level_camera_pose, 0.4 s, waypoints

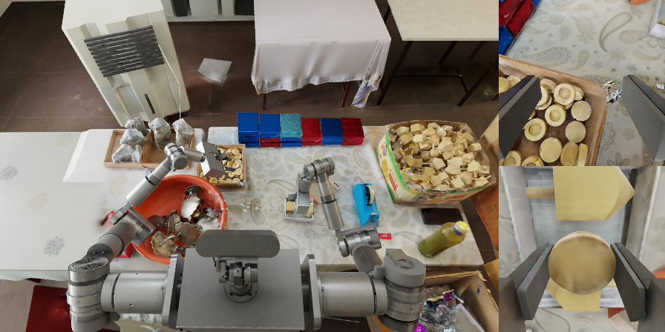R 194 1249 570, -1 100 0, 7 0 100, 35. L -111 1131 717, 68 70 22, 31 0 -95, 51. Camera 1306, -2 85 53, 100 2 0
R548812393499600500507500600035 L472783429568570522531500405051

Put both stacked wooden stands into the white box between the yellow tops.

R550815392500600501507499600025 L472783429567571521531500405050
